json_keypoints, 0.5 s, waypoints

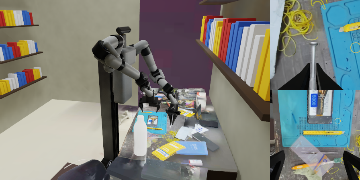R 306 -185 149, -7 25 -96, 98 22 -1, 90. L 439 -87 29, 1 -43 -90, -100 0 -1, 10. Base. Camera 653 -1325 725, -35 87 -34, 93 37 0
{"right": {"points": [314.0, -215.9, 264.3, 252.2, -197.3, 149.2, 359.4, -173.6, 147.8]}, "left": {"points": [437.9, -35.7, 137.2, 424.6, -87.4, 28.7, 454.2, -87.3, 29.1]}, "base": [0.0, 0.0, 0.000]}

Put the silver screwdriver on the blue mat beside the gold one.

{"right": {"points": [313.7, -216.3, 263.9, 251.8, -197.5, 148.8, 359.1, -173.4, 147.6]}, "left": {"points": [412.5, -21.6, 164.9, 393.7, -69.9, 56.2, 413.2, -74.3, 56.6]}}
